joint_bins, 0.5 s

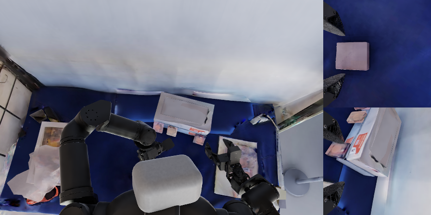R joints 51 -48 -14 -145 -48 27 -17, 347 -251 150, 79 22 -57, 26 -97 -1, 78. L joints 90 162 52 -105 136 47 48, 236 97 23, -8 15 -99, -84 -54 -1, 77. Camera 66 7 1240, 38 1 -93, 5 -100 1

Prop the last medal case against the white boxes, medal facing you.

128 128 128 128 128 128 128 215 137 125 134 133 124 133 132 79
